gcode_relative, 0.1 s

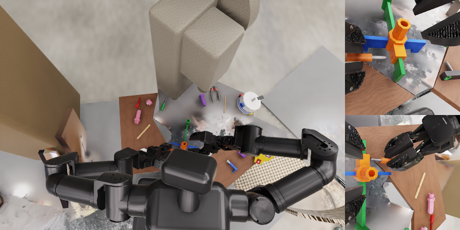R 275 -29 106, 8 70 -70, 99 -11 0, 45. L 251 77 44, 36 -55 -75, -86 10 -49, 13. Camera 20 58 1302, 32 1 -95, 6 -100 1

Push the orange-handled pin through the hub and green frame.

T1 G91 G1 X1.4 Y3.1 Z-3.7 A0.0 B0.0 C0.0 S44.3
T2 G91 G1 X0.0 Y0.0 Z0.0 A0.0 B0.0 C0.0 S0.0
